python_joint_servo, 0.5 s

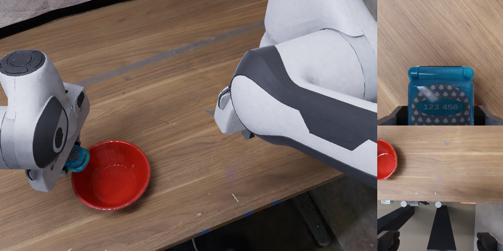R joints 1 -38 -1 -160 1 119 45, 321 -248 303, -4 2 -100, 0 -100 -2, 78. L joints -3 24 -15 -127 10 149 -32, 516 77 101, -3 -1 -100, 79 -61 -2, 52. Camera 22 29 883, 50 -22 -84, -40 -92 0
right.servo_j([0.012, -0.661, -0.017, -2.785, 0.010, 2.085, 0.784])
right.gripper.move(0.078)
left.servo_j([-0.046, 0.422, -0.267, -2.218, 0.166, 2.594, -0.555])
left.gripper.move(0.052)

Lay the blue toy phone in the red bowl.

left.servo_j([-0.039, 0.392, -0.347, -2.284, 0.272, 2.634, -0.231])
left.gripper.move(0.047)
